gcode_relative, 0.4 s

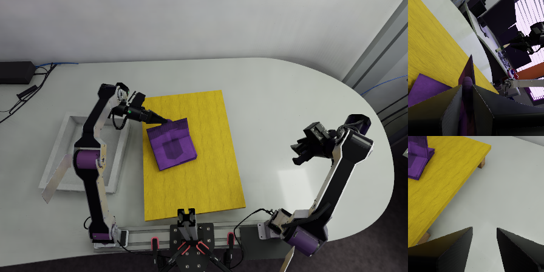R 235 -352 271, 49 31 -82, 55 -83 1, 31. L 392 95 199, -14 -92 -37, -61 -22 76, 13. Camera -100 -25 1004, 46 -3 -89, -5 -100 1

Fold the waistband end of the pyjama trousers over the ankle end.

T1 G91 G1 X0.0 Y0.0 Z0.0 A0.0 B0.0 C0.0 S31.3
T2 G91 G1 X4.6 Y0.8 Z-15.8 A0.2 B-0.2 C0.0 S36.3
